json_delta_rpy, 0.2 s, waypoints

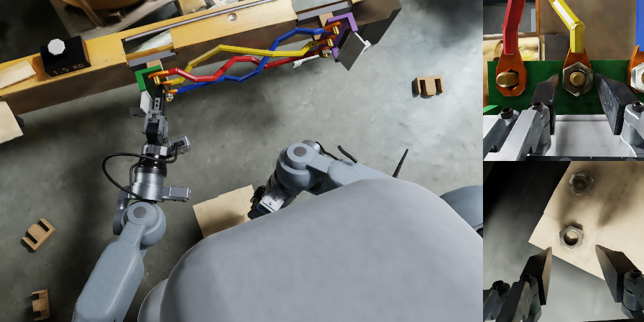R 137 -42 45, -19 33 -93, 87 50 0, 42. L 463 77 283, 90 -44 0, 0 0 -100, 33. Camera 101 23 1206, 16 -6 -98, -35 -94 0

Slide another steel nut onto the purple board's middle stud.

{"right": {"position": {"x": -4.8, "y": 7.8, "z": -19.6}, "rotation": {"roll": 0.0, "pitch": 0.1, "yaw": -0.3}, "grip": 0.41}, "left": {"position": {"x": -0.8, "y": 1.1, "z": 0.4}, "rotation": {"roll": 0.0, "pitch": -0.1, "yaw": 0.0}, "grip": 0.36}}
